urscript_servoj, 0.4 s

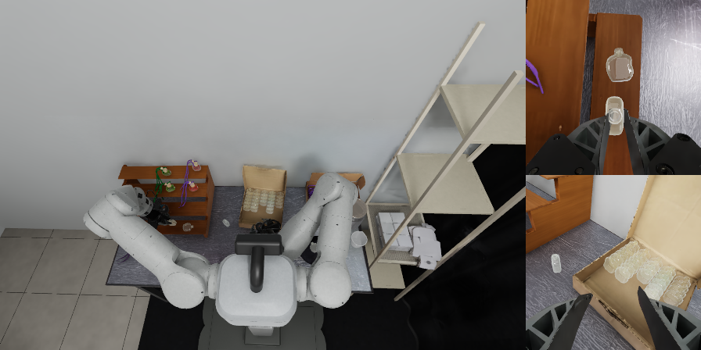R joints 13 -78 -52 -140 100 -27 -79, 313 23 166, 73 35 -59, 55 -81 20, 51. L joints -46 -43 111 -86 -59 -31 -39, 326 431 124, 4 -34 -94, -100 -9 -1, 15. Camera -170 -35 1308, 54 3 -84, 3 -100 -2
servoj([0.2318, -1.3686, -0.9100, -2.4404, 1.7497, -0.4629, -1.3757]) # right
rq_move(98) # right
servoj([-0.8025, -0.7465, 1.9380, -1.5027, -1.0295, -0.5371, -0.6724]) # left
rq_move(208) # left

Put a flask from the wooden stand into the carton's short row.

rq_move(94) # right
servoj([-0.8172, -0.8357, 1.8793, -1.5883, -1.0234, -0.4939, -0.7579]) # left
rq_move(255) # left
